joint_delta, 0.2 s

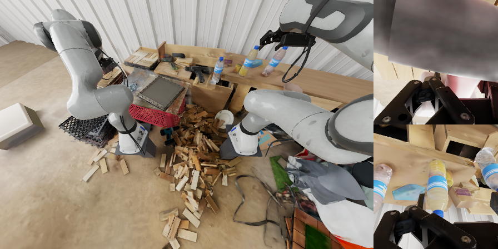R joints -5 -63 -6 -161 -2 126 -6, 348 -442 401, 48 1 -88, 3 100 2, 88. L joints 27 49 9 -85 39 154 -75, 643 874 76, 13 54 -83, -97 25 2, 50. Camera -320 2 718, 49 1 -87, 1 -100 0

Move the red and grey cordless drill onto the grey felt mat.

L434437533394555554442460
